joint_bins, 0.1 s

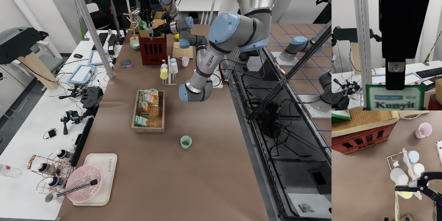R joints 57 -8 84 -144 132 145, 541 -20 509, -13 4 -99, -95 28 13, 24. L joints -23 -139 -114 -104 -46 -46, 528 -17 455, 90 -26 -34, -27 -96 0, 75. Camera 382 1113 1013, 2 -57 -82, -100 -3 -1

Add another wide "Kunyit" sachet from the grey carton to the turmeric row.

127 127 128 129 128 129 71 128 128 128 128 128 128 141
